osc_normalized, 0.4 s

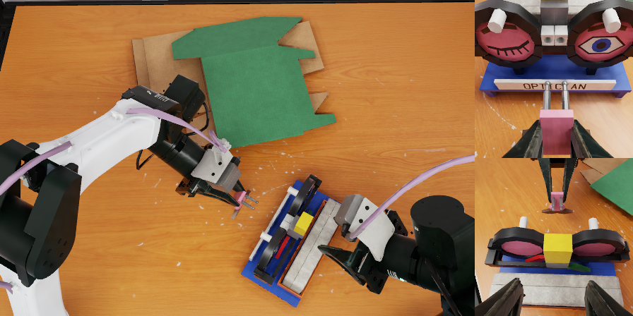R 159 -138 166, 41 69 -60, 85 -52 -1, 47. L 248 10 91, -42 -72 -55, -86 51 0, 19. Camera -7 -6 850, 40 2 -92, 0 -100 -2

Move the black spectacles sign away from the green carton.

[0.002, 0.000, 0.003, 0.000, 0.000, 0.000, -0.03, 0.001, 0.003, 0.001, -0.002, 0.006, 0.003, 0.82]
